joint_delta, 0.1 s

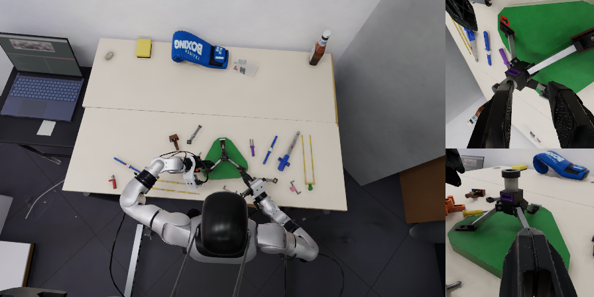R joints 5 -52 38 -24 29 -19 -5, 241 -65 77, 78 63 -4, 63 -78 1, 0. L joints -45 70 -37 -12 34 -49 -30, 260 70 109, 24 -69 -69, 12 72 -68, 28. Camera -13 14 1079, 33 1 -94, 6 -100 1

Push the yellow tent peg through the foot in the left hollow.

R506497505506503508501500 L487512506487596456511499
